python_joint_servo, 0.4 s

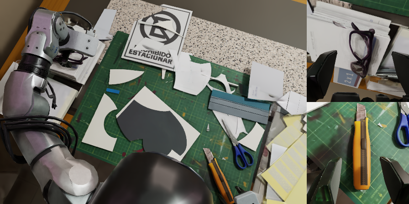R joints 27 -25 -20 -42 -3 27 65, 142 -182 53, 46 52 -72, 74 -67 -1, 47. L joints -63 81 -40 39 11 1 -86, 278 393 125, 7 9 -99, -96 -28 -9, 70. Camera 98 30 718, 26 14 -96, 47 -88 0
right.servo_j([0.466, -0.444, -0.343, -0.726, -0.047, 0.477, 1.137])
right.gripper.move(0.047)
left.servo_j([-1.096, 1.413, -0.691, 0.683, 0.188, 0.009, -1.494])
left.gripper.move(0.070)

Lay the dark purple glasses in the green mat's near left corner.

right.servo_j([0.473, -0.461, -0.337, -0.726, -0.026, 0.477, 1.120])
left.servo_j([-1.185, 1.357, -0.751, 0.811, 0.277, -0.112, -1.491])
